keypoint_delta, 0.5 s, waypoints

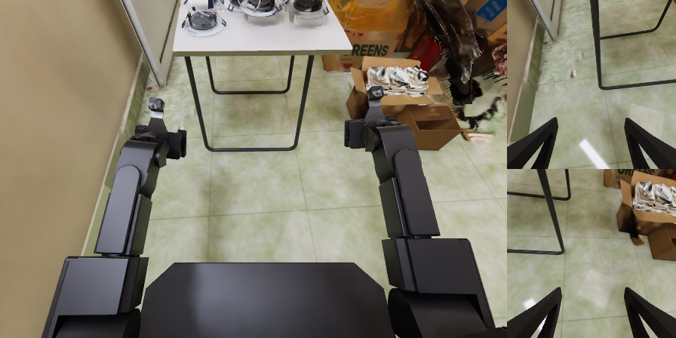R 287 478 403, 8 66 75, 99 -13 1, 65. L -229 482 385, -3 61 80, 99 13 -6, 70. Base. Camera 360, 0 87 50, 100 0 0

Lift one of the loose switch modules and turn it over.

R475343567475531454483534479 L521362512528513475520520496 B500500500
